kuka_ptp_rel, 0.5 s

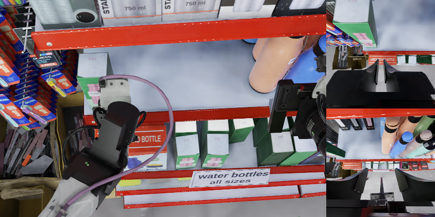R joints 0 48 71 -53 3 2, 240 -238 306, 86 -5 -51, -7 -100 -1, 87. L joints -32 69 42 -11 -24 -17, 314 103 132, 83 -4 -56, -5 -100 -1, 14. Camera 18 32 884, 38 -4 -93, -11 -99 0

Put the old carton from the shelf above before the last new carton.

R: GRIP(87.0)
L: PTP_REL {A1 11.95, A2 -1.32, A3 1.70, A4 0.76, A5 9.11, A6 6.90}
